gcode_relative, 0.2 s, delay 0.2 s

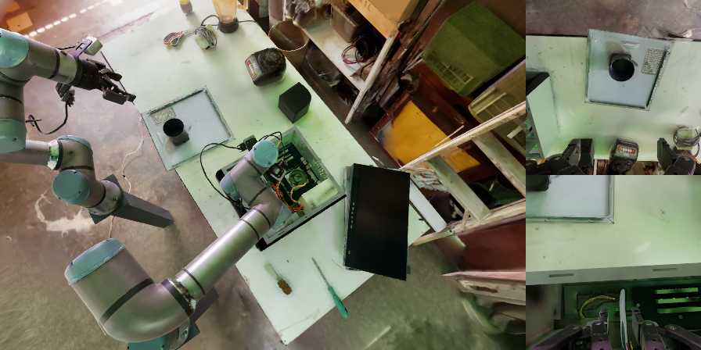R 616 10 165, 3 22 -97, 99 -10 1, 30. L 375 372 440, 49 1 -87, -3 100 -1, 87. Camera 449 -277 1158, 16 23 -96, 83 -56 0

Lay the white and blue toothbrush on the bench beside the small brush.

T1 G91 G1 X1.0 Y0.8 Z-8.2 A0.1 B0.2 C0.2 S29.8
